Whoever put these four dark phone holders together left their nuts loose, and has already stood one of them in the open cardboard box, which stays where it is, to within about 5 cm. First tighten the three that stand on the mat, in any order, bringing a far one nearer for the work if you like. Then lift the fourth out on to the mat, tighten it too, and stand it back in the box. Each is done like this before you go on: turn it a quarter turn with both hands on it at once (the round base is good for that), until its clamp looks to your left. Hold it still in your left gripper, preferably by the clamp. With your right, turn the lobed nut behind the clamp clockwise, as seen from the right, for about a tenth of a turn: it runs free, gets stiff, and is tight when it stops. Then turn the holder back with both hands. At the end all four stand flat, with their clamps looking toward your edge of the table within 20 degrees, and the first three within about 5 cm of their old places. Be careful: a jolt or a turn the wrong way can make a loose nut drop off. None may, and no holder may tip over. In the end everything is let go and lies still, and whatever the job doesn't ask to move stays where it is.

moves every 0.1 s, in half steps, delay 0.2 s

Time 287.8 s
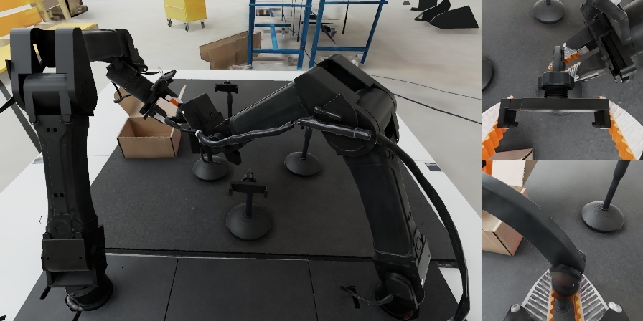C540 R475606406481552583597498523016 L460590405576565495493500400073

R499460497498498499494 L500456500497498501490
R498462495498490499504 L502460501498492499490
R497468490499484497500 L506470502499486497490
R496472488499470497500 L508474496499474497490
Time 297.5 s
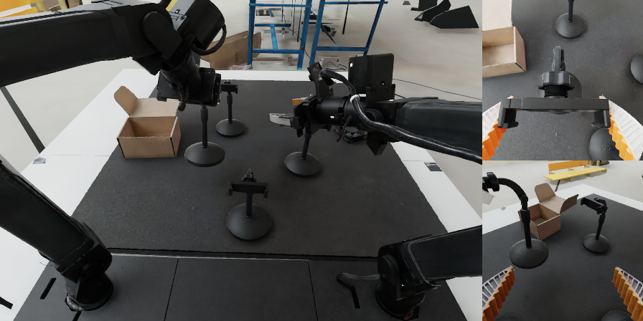C540 R524571384429531563567501575089 L474566384504574568599505489073

L494454521520490492490
L494468517515492495490
L495478513510494495490
L497482508508496496490
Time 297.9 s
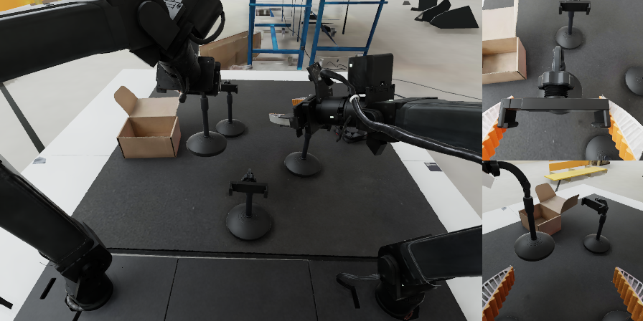C540 R524571384429531563566501575089 L475560386504569572600503492073

L500486506506498496490
L499490502
L500494500
L499496497
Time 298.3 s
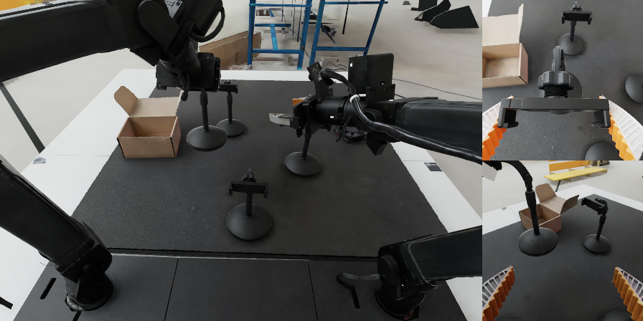C540 R524571384429531563566501575089 L475559387503567574600502494073

hold
hold
hold
hold
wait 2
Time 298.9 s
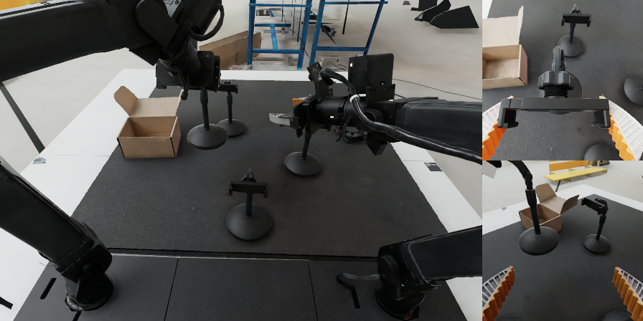C540 R524571384429531563566501575089 L474558387504566575600502494073

L502504501
L502504501
L493502508
L482502515502504501490
L460500528
L444500537506504502490
L434508542506504502490
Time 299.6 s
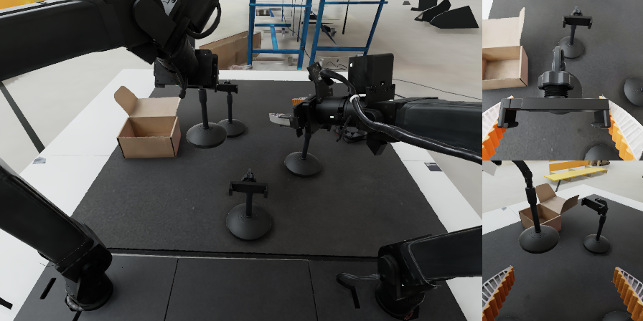C540 R524571384429531563566501575089 L473557388504565576600501495073

L434516542503506503490
L461518531501510503490
L465518532501510503490
L464516536504512501490
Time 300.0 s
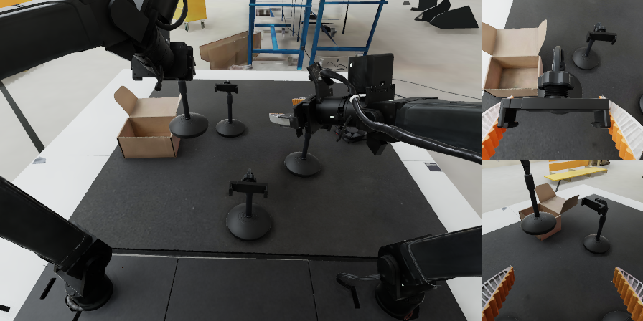C540 R524571384429531563566501575089 L459556395500562578600501500073

L472514530503512499490
L459514536504508499490
L459514538507510498490
L471514532505512498490
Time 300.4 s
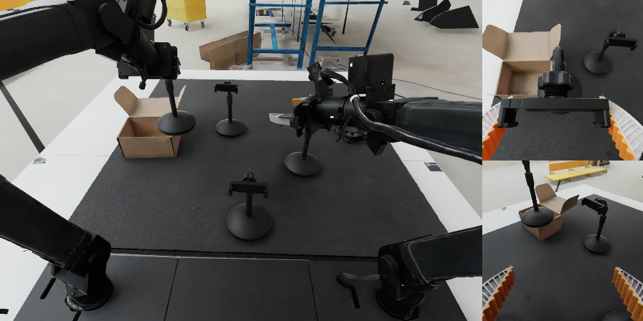C540 R524571384429531563566501575089 L450557399498562579600502501073

L464518536507510498490
L462518542507512498490
L474518537507512498490
L466522541507510498490
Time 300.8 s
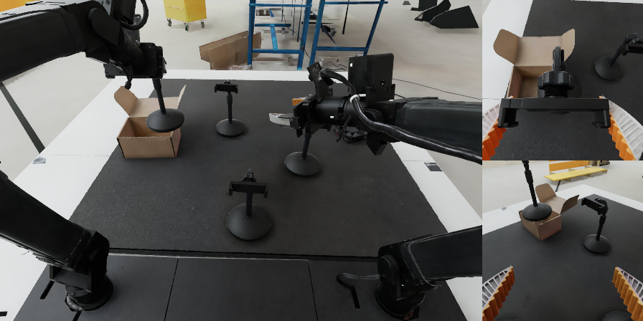C540 R524571384429531563566501575089 L441558404496560580600502503073

L471528545505512498490
L473532546503512497490
L474536544503510499490
L483538541501512498490
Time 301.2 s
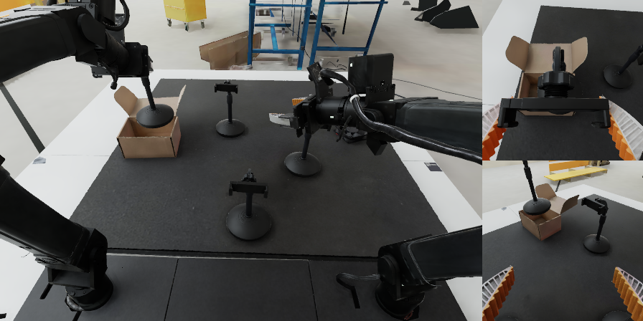C540 R524571384429531563566501575089 L432558408495557582600502505073

L489536536501512498490
L494534534501512498490
L497532531501512498490
L499532527501512496490
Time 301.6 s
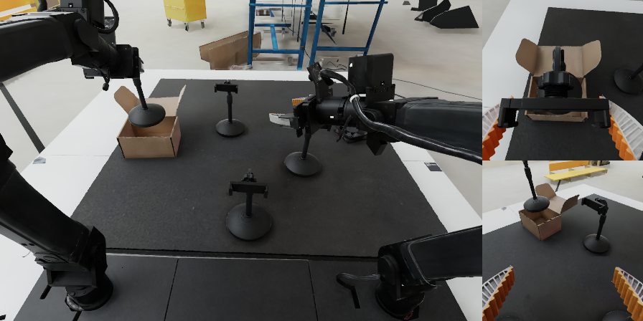C540 R524571384429531563566501575089 L426560411493556582600503507073

L499532525499510496490
L499534525499510497490
L499534525497510497490
L500532523499510497490
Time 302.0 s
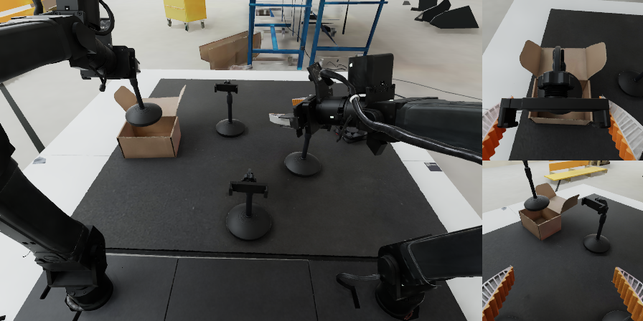C540 R524571384429531563566501575089 L423561412492556583600503508073

L505530521499510497490
L510526519499512496490
L512526519499512496490
L513526517499512496490
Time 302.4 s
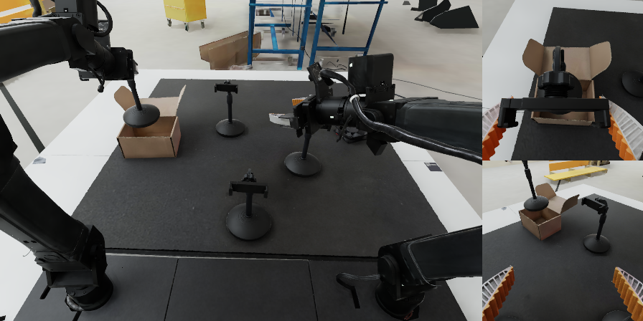C540 R524571384429531563566501575089 L421562413491556582600503509073

L513526517499512497490
L512524515499510497490
L507516509499506497490
L505504504
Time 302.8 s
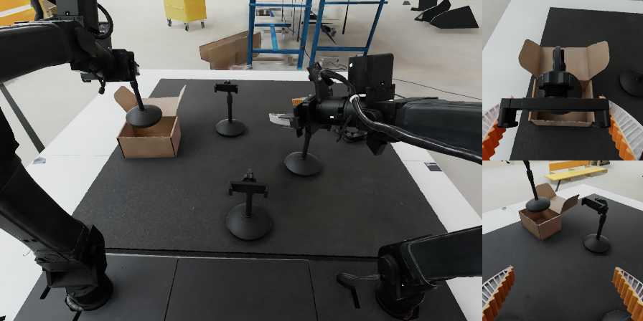C540 R524571384429531563566501575089 L422564415494556582600502506073

L501496503
L499496502
hold
hold
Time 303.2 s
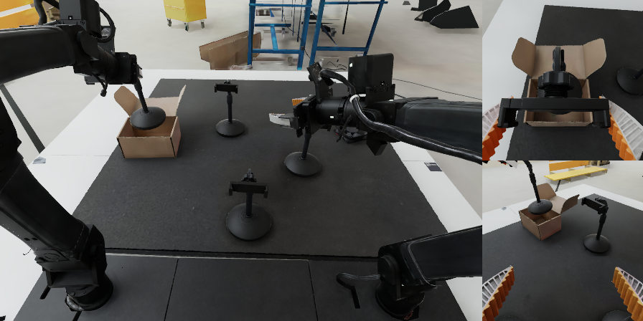C540 R524571384429531563566501575089 L423565416497556582600501503073

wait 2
L498500495504500501490
L499502491510500501490
L498504487512500502490
L499494480515500501490
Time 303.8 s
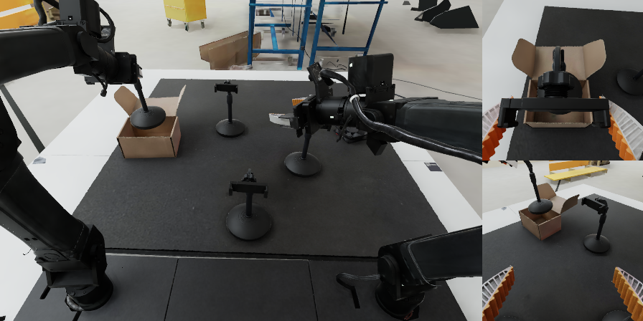C540 R524571384429531563566501575089 L423566416497556583600501504073

L500474483518500502490
L500466483521500501490
L500470483521500501490
L500472483519500500490
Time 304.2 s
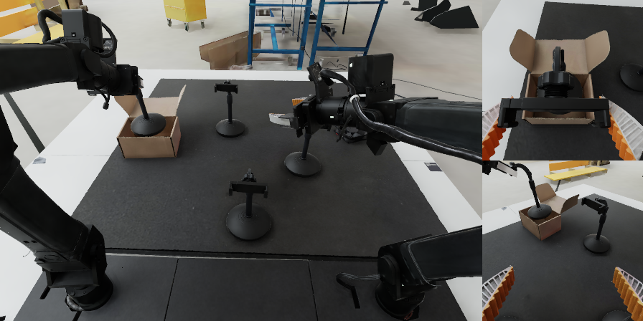C540 R524571384429531563566501575089 L423571414496555583600501504073

L501476485516500502490
L500476487516500502490
L501478490516500502490
L501480492515500501490
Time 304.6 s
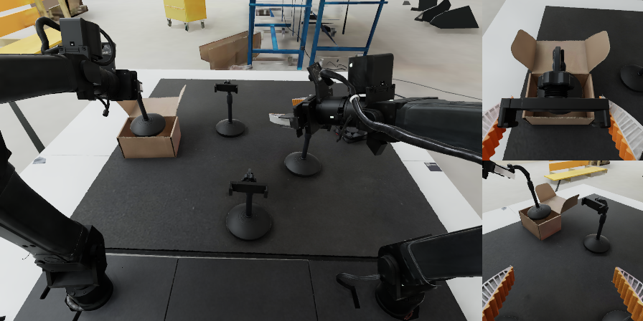C540 R524571384429531563566501575089 L423573412496552585600501504073

L500480494513500500490
L501482496512500502490
L501486492510500501490
L501490490508500501490
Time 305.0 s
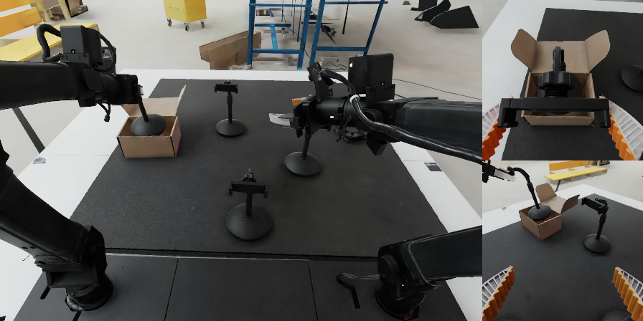C540 R524571384429531563566501575089 L423574411496550586600501504073

L502492488506500500490
L502492484
L502492477
L503492473
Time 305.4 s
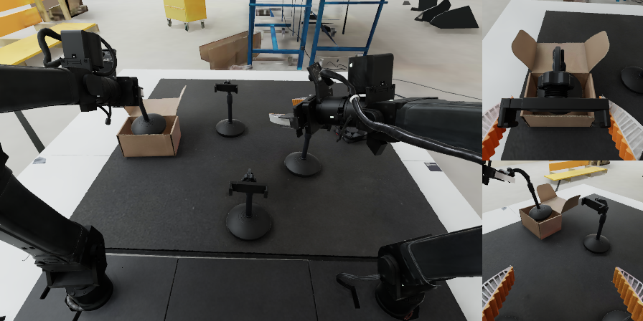C540 R524571384429531563566501575089 L423575411496548588600501504073

L501490473
L501490473
L502488475
L502492477
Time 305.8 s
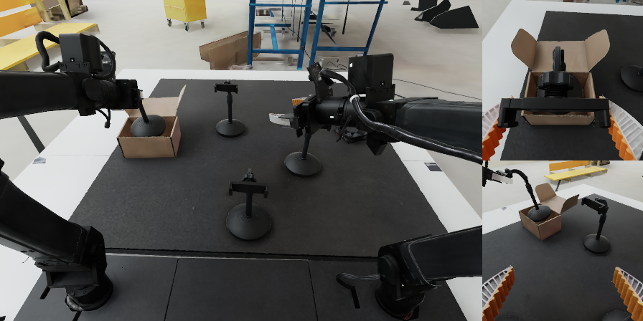C540 R524571384429531563566501575089 L423576409496548588600501504073

L501496479
L502504484
L501510485
L500512487
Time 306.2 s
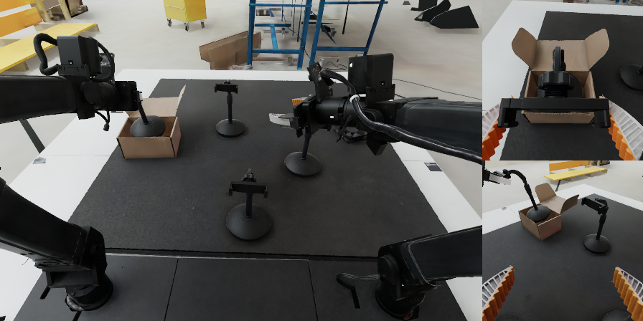C540 R524571384429531563566501575089 L423576407496547588600501504073

L502512488
L502514488
L502514488
L502516488
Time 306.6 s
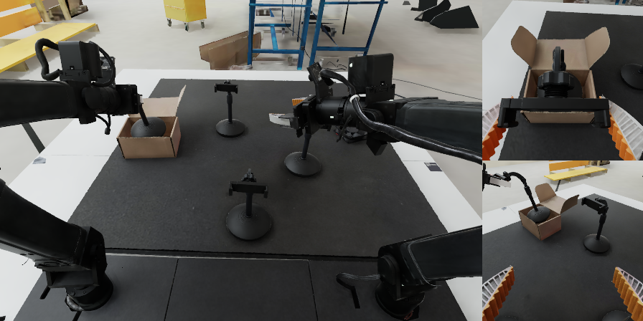C540 R524571384429531563566501575089 L423578407496546589600501504073

L501518490
L501518490
L501520490
L501522492
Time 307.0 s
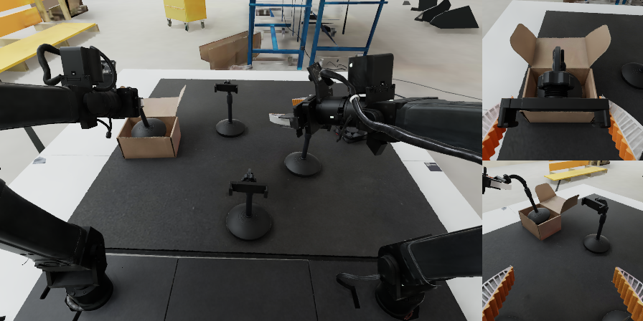C540 R524571384429531563566501575089 L423579407496546589600501504073

L501522492
L501526492
L501528492
L500528494
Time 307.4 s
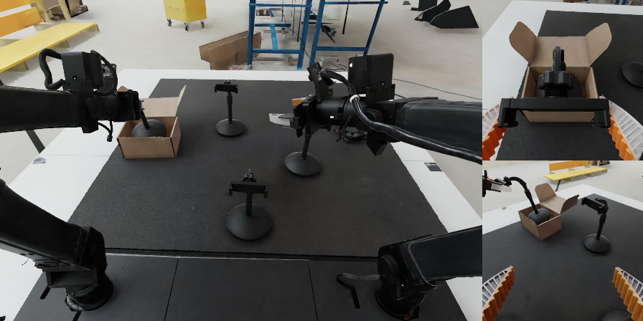C540 R524571384429531563566501575089 L423581406496545589600501504073

L500530494
L502532494
L502532494
L500532494
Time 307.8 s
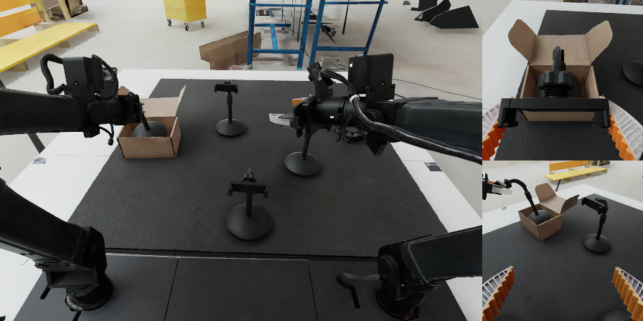C540 R524571384429531563566501575089 L423583406496544589600501504073

L500534494
L501532496
L501532496
L501530496
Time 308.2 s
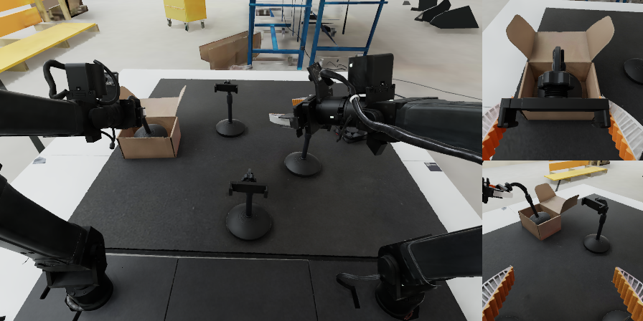C540 R524571384429531563566501575089 L423586406496545589600501504073

L500528494496500501490
L499524496
L499522502489500500490
L500520506483500500490
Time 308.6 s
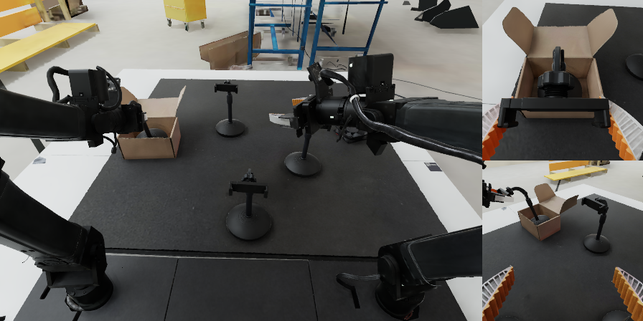C540 R524571384429531563566501575089 L423589405496546589600501504073

L500516506483500500490
L501512509483500500490
L500512511481500500490
L501512509481500500490
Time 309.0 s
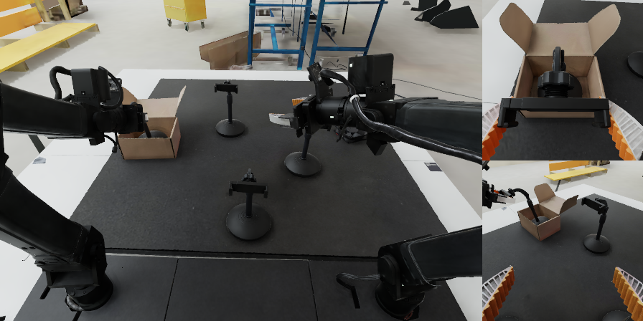C540 R524571384429531563566501575089 L423590407496548588600501504073

L501512509479500499490
L501514509477500498490
L500514506477500498490
L500514506477498498490
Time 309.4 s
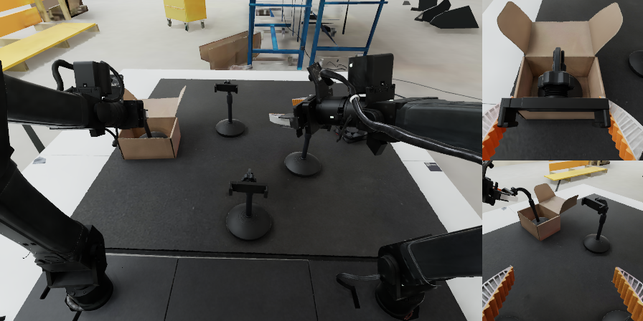C540 R524571384429531563566501575089 L423590410496552585600502504073

L501514504477498498490
L501514504477498498490
L503514503479500499490
L503512503479500499490
